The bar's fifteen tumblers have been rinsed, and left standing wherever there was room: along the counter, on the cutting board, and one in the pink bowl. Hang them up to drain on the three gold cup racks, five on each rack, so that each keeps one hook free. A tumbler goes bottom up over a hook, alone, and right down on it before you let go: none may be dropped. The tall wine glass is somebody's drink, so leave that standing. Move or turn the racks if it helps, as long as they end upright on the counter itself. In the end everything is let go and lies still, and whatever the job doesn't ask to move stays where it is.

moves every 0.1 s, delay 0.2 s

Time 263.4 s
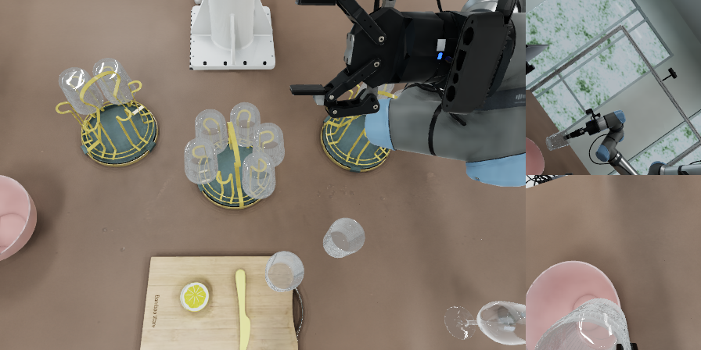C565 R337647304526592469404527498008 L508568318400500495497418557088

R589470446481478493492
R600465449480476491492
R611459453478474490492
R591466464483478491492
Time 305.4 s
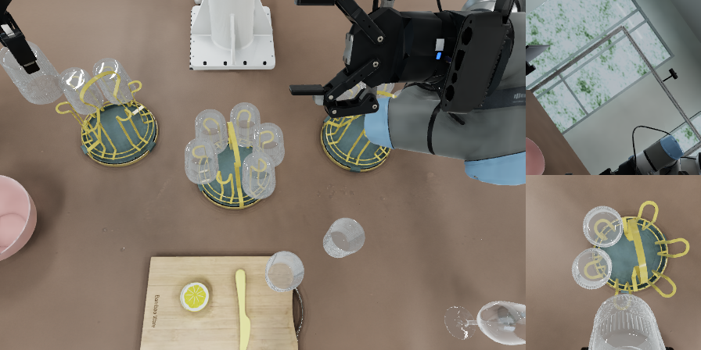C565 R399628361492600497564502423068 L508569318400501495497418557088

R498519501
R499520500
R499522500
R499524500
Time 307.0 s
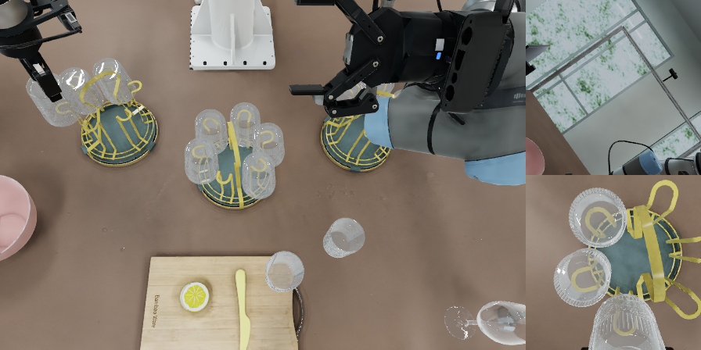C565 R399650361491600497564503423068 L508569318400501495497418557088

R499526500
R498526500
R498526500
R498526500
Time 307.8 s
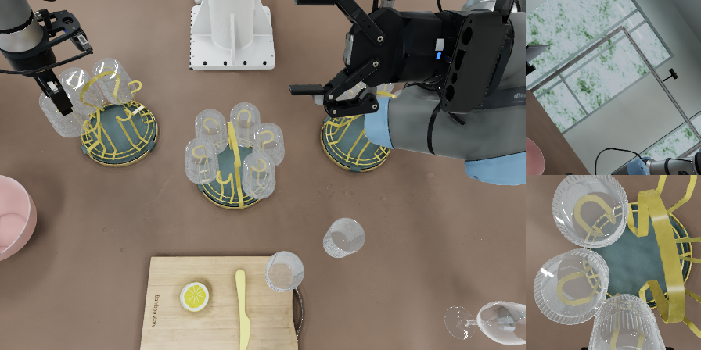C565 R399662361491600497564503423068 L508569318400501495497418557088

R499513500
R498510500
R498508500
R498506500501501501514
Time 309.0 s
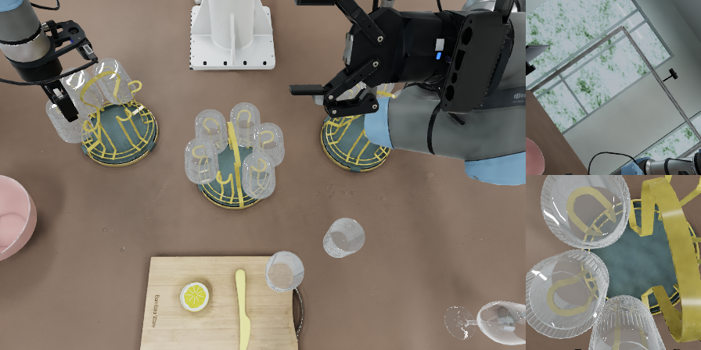C565 R399664361491600497564504423079 L508569318400501495497418557088

R499476500
R499475500
R499475500
R499475499
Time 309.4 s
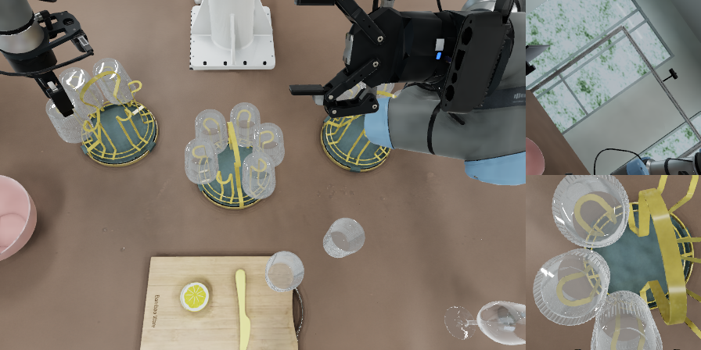C565 R399659361491600497564504423079 L508569318400501495497418557088

R499475499
R499475499
R499475499
R499475499
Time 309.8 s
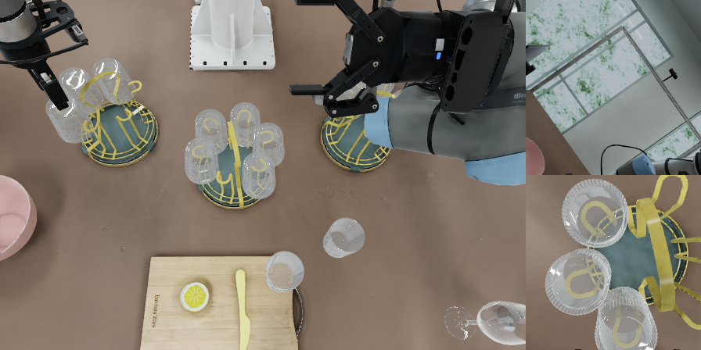C565 R399653361491600497564504423079 L508569318400501495497418557088

R499475500
R499475500
R499475500
R499481499
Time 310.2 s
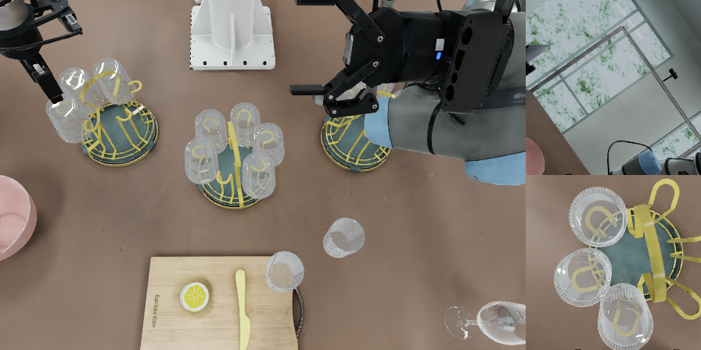C565 R399646361491600497564504423079 L508569318400501495497418557088

R499487499
R499492499
R499496499
R499498500
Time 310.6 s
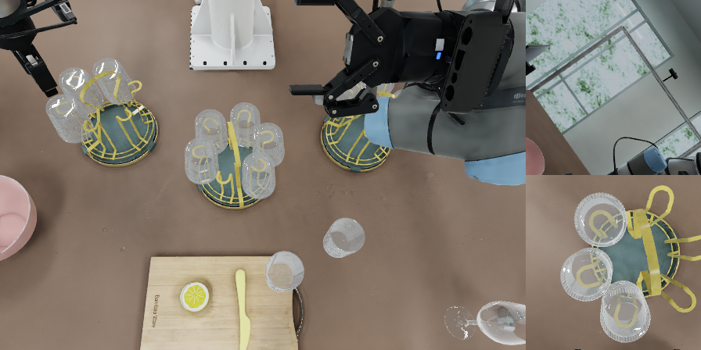C565 R399643361491600497564504423079 L508569318400501495497418557088

hold
hold
hold
hold
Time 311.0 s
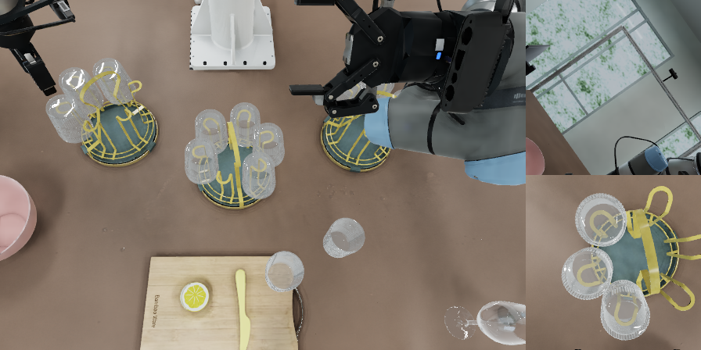C565 R398642361491600497564504423079 L508569318400501495497418557088

hold
R498502500500501500500
R494507499500503500500
R485514498500506499500
R474523498501510499500
R462531498501514499500
R449538500501517498500
R436544504501520498500
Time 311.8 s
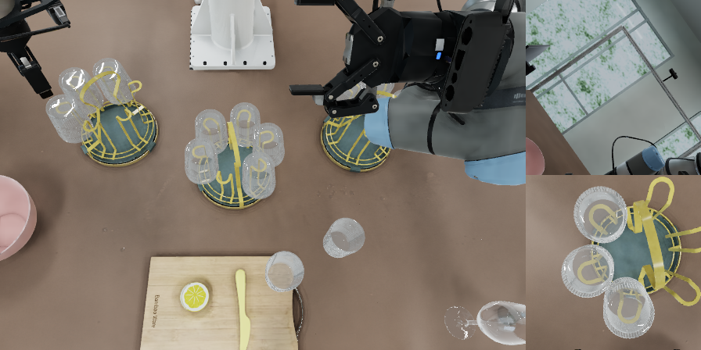C565 R394646361491600498559503420079 L508569318400501495497418557088

R423548509501523498500
R410549516501526497500
R400548524501528497500
R391545534501529497500
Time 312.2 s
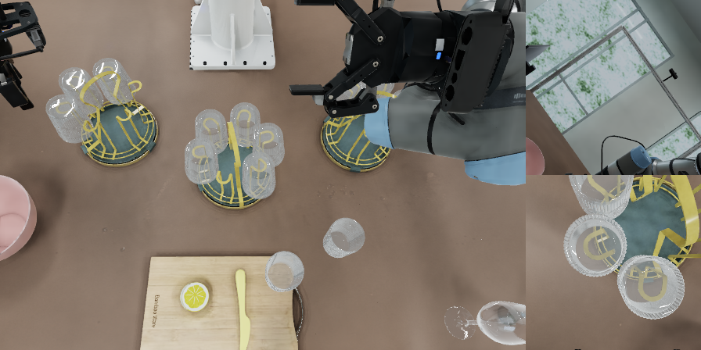C565 R379656362493600500545503411079 L508569318400501495497418557088

R386540544501530497500
R411529537501523498500
R410523545501523498500
R410518552502523498500
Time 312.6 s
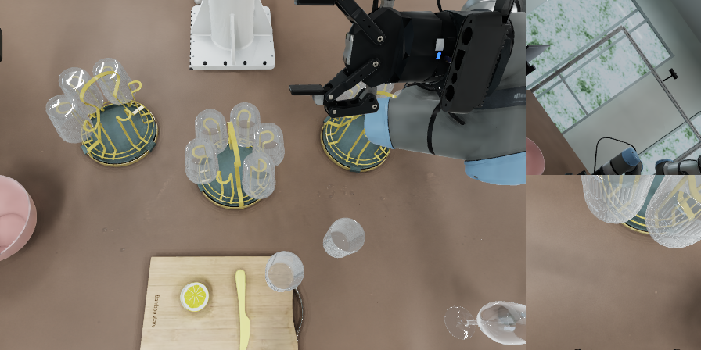C565 R353667369496600502522503402079 L508569318400501495497418557088

R405513562502524498500
R403508569502524498500
R407503573502524498500
R417498572502522498500
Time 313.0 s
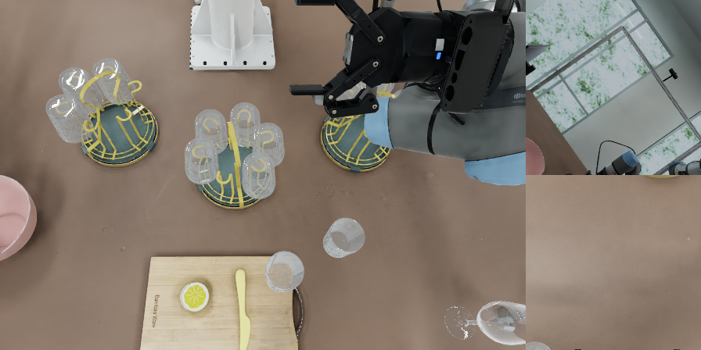C565 R331671381498600504503504400079 L508569318400501495497418557088

R429495566502519499500
R443493556502515499500
R459494543501511499500
R474496528501507499500
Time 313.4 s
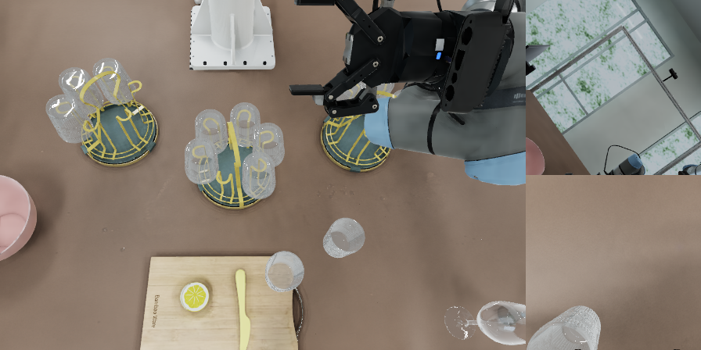C565 R312671397501600506485506401079 L508569318400501495497418557088

R485498517500504500500
R492499509
R496500504
R498500502
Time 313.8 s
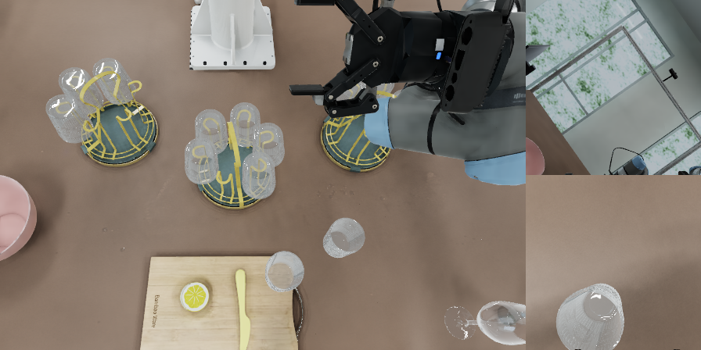C565 R306670404502600506480506402079 L508569318400501495497418557088

hold
hold
hold
hold
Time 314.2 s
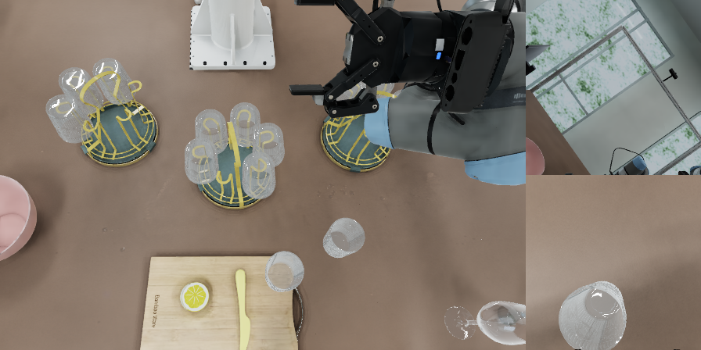C565 R305670404501600506480506402079 L508569318400501495497418557088

hold
R503506500500500500460
R505511500500500500460
R508516500500500500460
R510519500
R512521500500500499468
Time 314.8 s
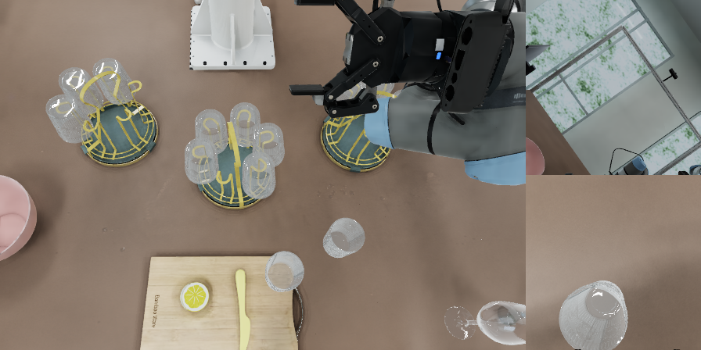C565 R306671405501600506479506402068 L508569318400501495497418557088

R512522500500500499483
R510517499
R508517499
R505518499
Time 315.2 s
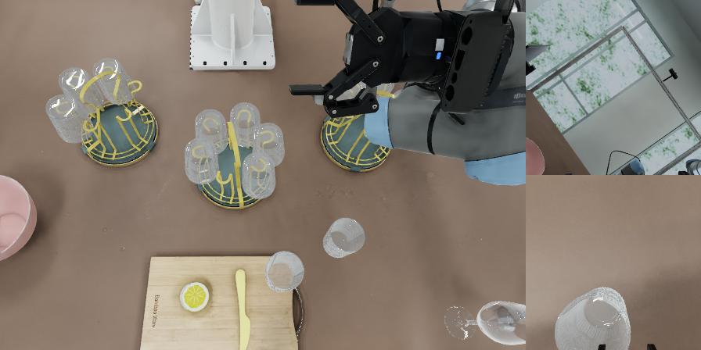C565 R308677405501600506479506402037 L508569318400501495497418557088

R504519499
R503520499
R502519499
R502515499
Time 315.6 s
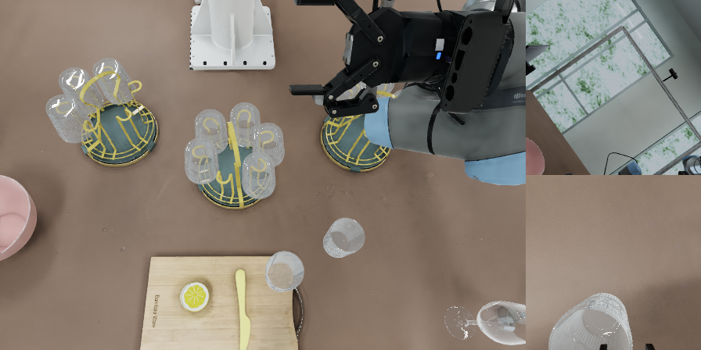C565 R309681405501600506479506402036 L508569318400501495497418557088

R502514499
R502513499
R502510499
R502508499500500500464
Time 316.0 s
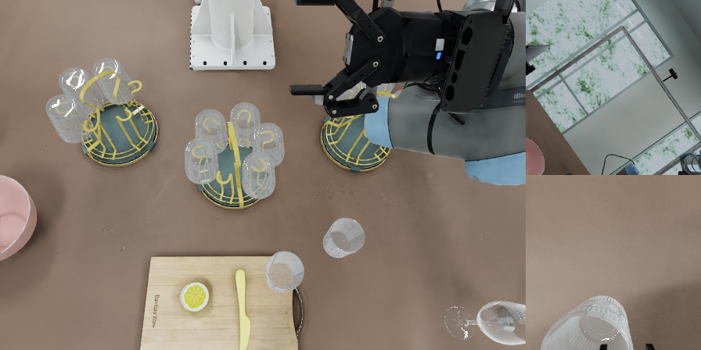C565 R309684405501600506479506402036 L508569318400501495497418557088

R502507499500500500464
R502505499500500500464
R502502498
R502500498500500500474
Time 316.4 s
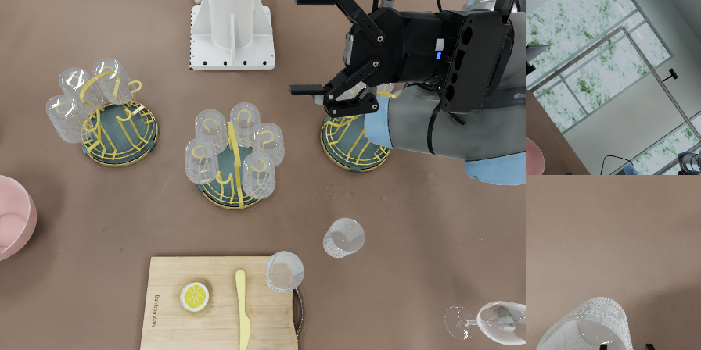C565 R309686405501600506479507402026 L508569318400501495497418557088

R502499498500500500489
R502493499500500500493
R502487499500500499493
R502482499500500499493
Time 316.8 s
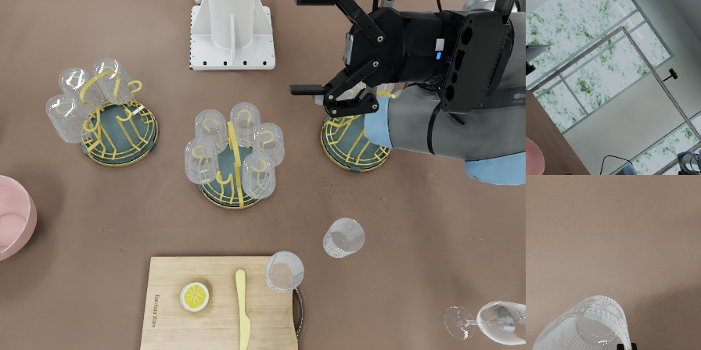C565 R309686405501600507479507402007 L508569318400501495497418557088

R500480500
R500484500
R501489500
R501493500
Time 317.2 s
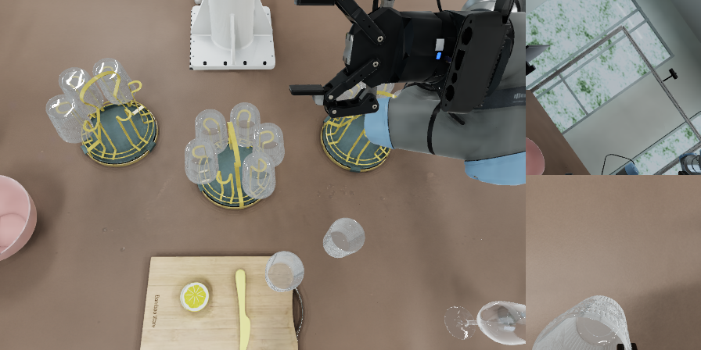C565 R309682405501600507479507402007 L508569318400501495497418557088

R501496500
R501498499
hold
hold
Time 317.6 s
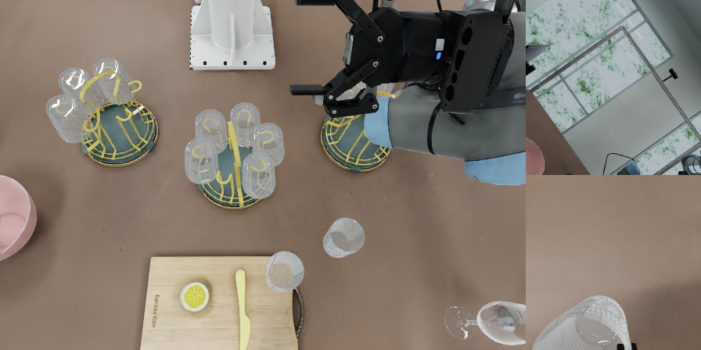C565 R309681405501600507479507402007 L508569318400501495497418557088

hold
hold
hold
hold
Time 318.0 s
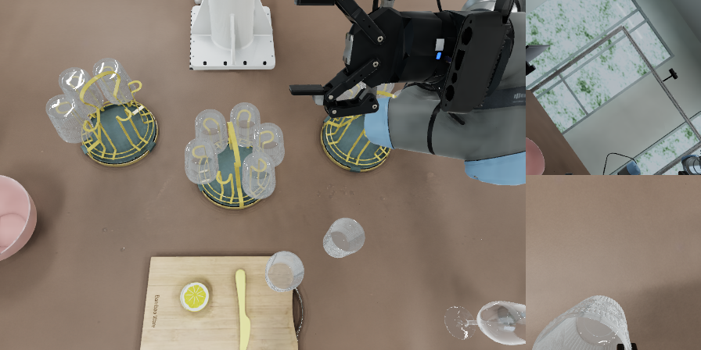C565 R309681405502600507479507402007 L508569318400501495497418557088

R511499493499501498493
R540491474497504492493
R578476447494507483493
R615450416491510474493
R599454426492508477493
R612425409490508473493
R581439432492505480493
